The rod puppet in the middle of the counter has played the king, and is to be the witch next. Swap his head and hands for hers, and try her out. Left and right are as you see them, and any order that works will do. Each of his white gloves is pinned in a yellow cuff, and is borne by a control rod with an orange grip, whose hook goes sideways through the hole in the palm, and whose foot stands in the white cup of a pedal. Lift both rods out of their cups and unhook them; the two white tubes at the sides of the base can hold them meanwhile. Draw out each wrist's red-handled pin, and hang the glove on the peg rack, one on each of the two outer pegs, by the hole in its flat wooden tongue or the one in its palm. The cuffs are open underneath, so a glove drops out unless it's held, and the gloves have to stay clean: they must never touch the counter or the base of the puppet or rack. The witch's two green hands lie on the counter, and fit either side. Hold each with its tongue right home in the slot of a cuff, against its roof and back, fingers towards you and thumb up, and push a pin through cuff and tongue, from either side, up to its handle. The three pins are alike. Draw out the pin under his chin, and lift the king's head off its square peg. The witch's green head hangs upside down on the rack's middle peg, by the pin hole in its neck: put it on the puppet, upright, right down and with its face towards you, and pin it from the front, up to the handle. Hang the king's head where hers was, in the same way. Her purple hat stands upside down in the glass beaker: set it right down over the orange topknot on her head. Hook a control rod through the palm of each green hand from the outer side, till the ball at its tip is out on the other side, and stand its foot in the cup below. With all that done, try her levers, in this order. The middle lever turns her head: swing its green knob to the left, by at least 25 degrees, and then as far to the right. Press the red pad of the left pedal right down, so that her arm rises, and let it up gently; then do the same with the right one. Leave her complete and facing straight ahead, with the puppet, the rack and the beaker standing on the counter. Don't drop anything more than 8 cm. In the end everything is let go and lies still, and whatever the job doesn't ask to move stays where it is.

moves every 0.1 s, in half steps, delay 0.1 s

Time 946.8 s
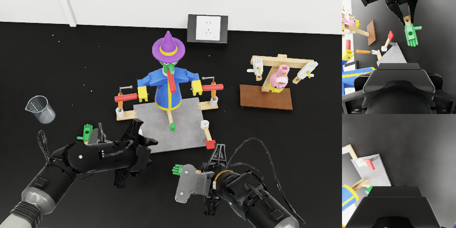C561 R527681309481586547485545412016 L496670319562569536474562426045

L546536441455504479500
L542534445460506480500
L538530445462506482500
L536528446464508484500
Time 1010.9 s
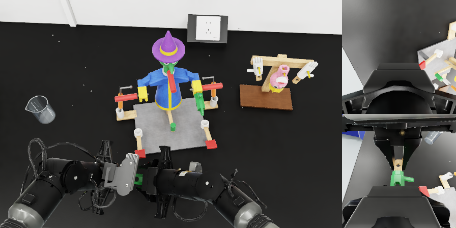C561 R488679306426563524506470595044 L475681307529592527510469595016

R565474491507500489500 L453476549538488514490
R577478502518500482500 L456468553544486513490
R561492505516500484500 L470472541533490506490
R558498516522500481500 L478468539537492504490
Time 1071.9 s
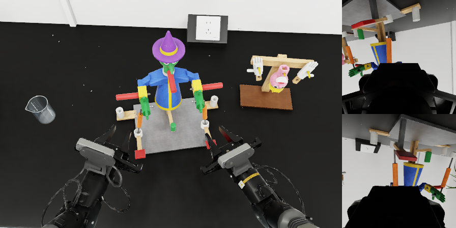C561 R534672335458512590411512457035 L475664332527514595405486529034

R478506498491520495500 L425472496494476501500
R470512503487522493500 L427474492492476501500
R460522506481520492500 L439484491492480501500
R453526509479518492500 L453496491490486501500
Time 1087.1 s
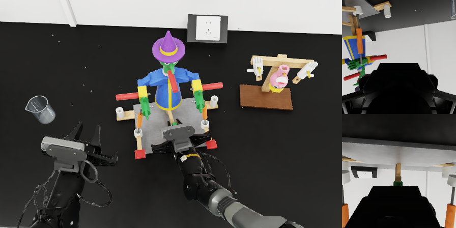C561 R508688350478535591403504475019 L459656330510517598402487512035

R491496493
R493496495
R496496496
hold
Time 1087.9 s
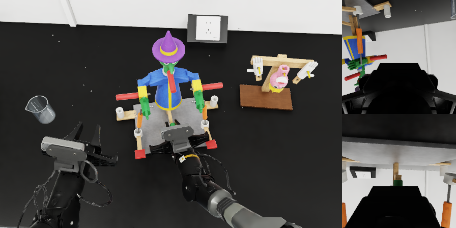C561 R507688349477536591403502474019 L459656330510517598402487512035

hold
hold
R502500500500500500515
R502500500500500500515
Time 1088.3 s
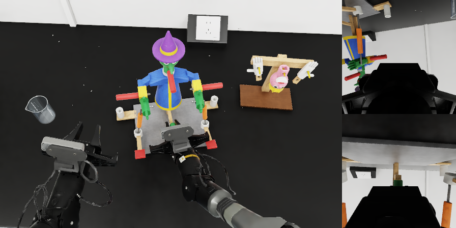C561 R507688349477536591403502475023 L459656330510517598402487512035

R500500500500500500508
hold
hold
hold
R506496481 L519514508497494494465
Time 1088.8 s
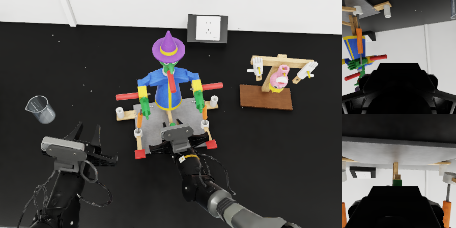C561 R507688349477535591403502474034 L459656330510517598402487512035

R512490460 L538526516493488489465
R516484448 L550542513487484489480
R516478448 L549548505483484494500
R539470470502504502466 L549550493480486498500
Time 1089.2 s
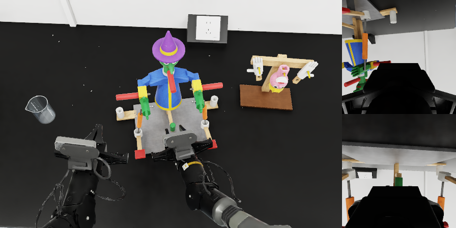C561 R509686343476537590404502474034 L464662332504522597400492506000

R561464489502508502466 L551550484478490500500
R567470503500510502481 L544538483482494500500
R573476502496506504500 L552538478481498496500
R572484492492502505500 L562540477481500494500
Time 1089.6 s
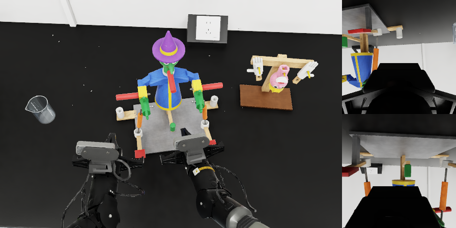C561 R517679339479535591403500477000 L471670330497533594400493499000

R563492489490500505500 L564538477483502494500
R557498486488496501500 L565538483487506493500
R553504484488494499500 L559534489491508493500
R547510485488494497500 L556530496493510493500
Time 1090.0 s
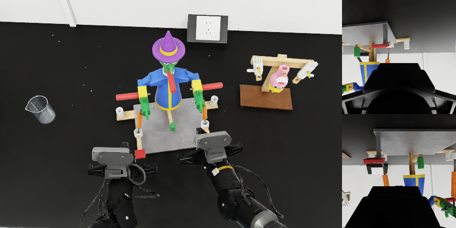C561 R527675337477538590403495477000 L478677327496541591400496497000

R539524492491496495500 L546522497495510492500
R530534499495496490500 L538514498497510494500
R526538501497496490500 L534508496499510494500
R523534504497498490500 L532506497500512496500
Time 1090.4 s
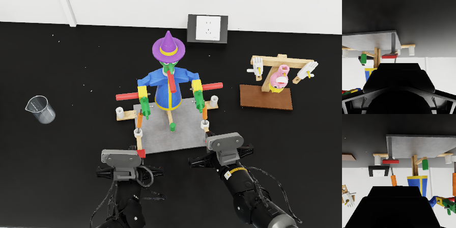C561 R532675334474542587404496474000 L482682327497543590400499497000

R519528506499500492500 L530500497500512498500
R515528506 L526498497500510498500
R513532505499500494500 L524496497500510498500
R511534505499500494500 L522494498500510498500
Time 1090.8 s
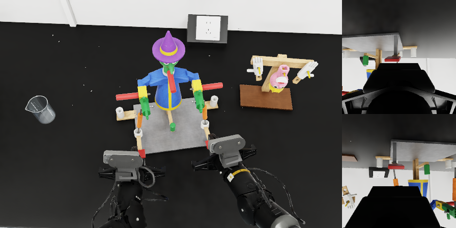C561 R534677334474542587404499472000 L483683327498543590400499498000

R511536505499500494500 L522492498500510498500
R511532507 L522494496500510498500
R511526509 L520494496500508498500
R509524509 L516496496500506498500
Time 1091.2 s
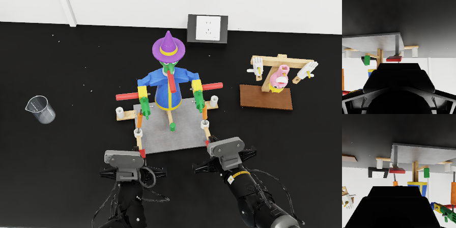C561 R534679333474542587405502470000 L484683327500542591400499500000

R509522509 L510496497
R509522509 L504496500
R509522509 L502496500
R507518507 L500496500
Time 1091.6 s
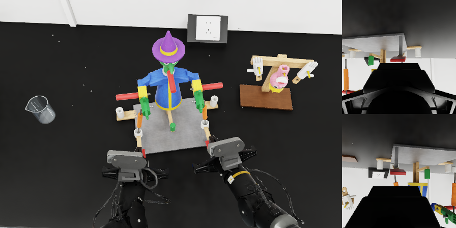C561 R534680334474543587404502471000 L486683326502543590400500502000

R504510504
hold
hold
hold
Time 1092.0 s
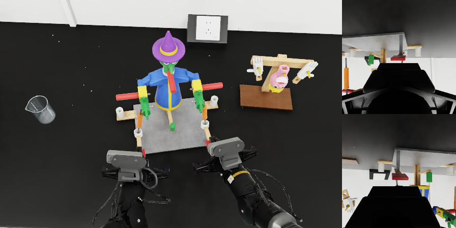C561 R535682334475543587404502471000 L486683326502543590400500502000

hold
L500512500
L500524500
L500530500
L498538498
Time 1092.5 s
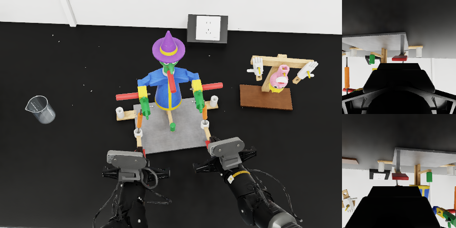C561 R535682334475543587404502471000 L487683326503542591400502503000

L494538499
L490534499
L490532497499498506500
L488534497499498506500
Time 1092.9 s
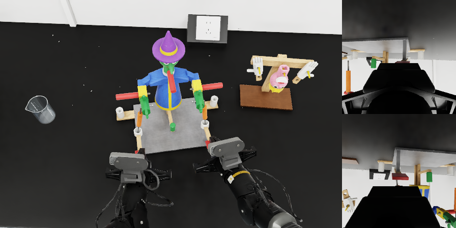C561 R535682334475543587404502471000 L488686327504542591400502503000

L488534497499498506500
L486536498499498506500
L486532498498498504500
L486526498498496504500
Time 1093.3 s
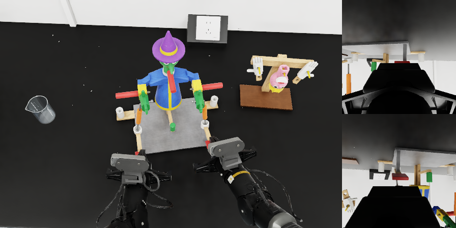C561 R535682334475543587404502471000 L488689327505542591400502504000

L484520498498496504500
L484518498499496506500
L484518498498496504500
L484518498498496504500
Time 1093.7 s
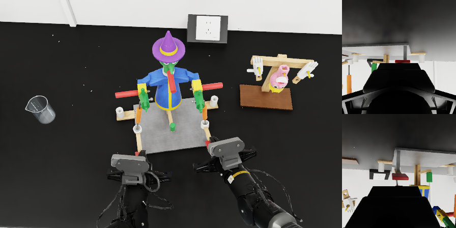C561 R535682334475543587404502471000 L488690327505542591400502504000

L486516498498496504500
L488510499
L492510499
L494510499
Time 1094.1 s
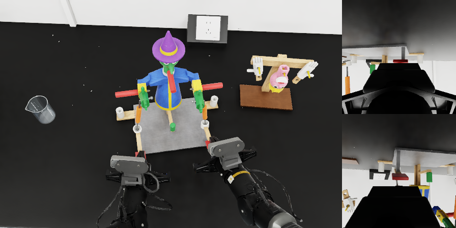C561 R535682334475543587404502471000 L487690327503541591400500503000

L494508499
L496508498
L498508498
L498508498
L498508498
L498508498
L498506498
L498506498
L500506498
L500506498
L500506498
L500506498
L500506498
L500504498
L500504498
L500504498
L500504500
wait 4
L500498498
L500492498
L500488498
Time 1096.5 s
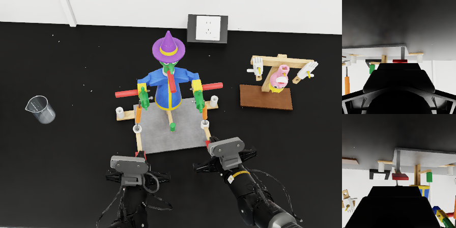C561 R535682334475543587404502471000 L487690327503541591400500503000

L502482496
L502476498
L504472498
L504466502
